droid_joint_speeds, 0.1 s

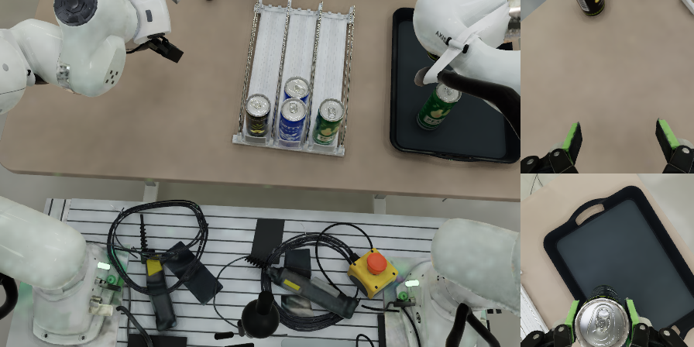R joints -15 -26 23 -139 -4 129 46, 478 -363 201, 27 -19 -94, -56 -83 1, 53. L joints -19 -17 0 -157 1 170 15, 475 246 94, 44 -15 -88, -52 -85 -11, 83. Camera -164 3 980, 36 1 -93, 5 -100 1

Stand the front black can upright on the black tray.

[-0.08, 0.24, 0.10, -0.28, -0.14, 0.50, 0.18, 0.85, 0.00, 0.00, 0.00, 0.00, 0.00, 0.00, 0.00, 0.00]
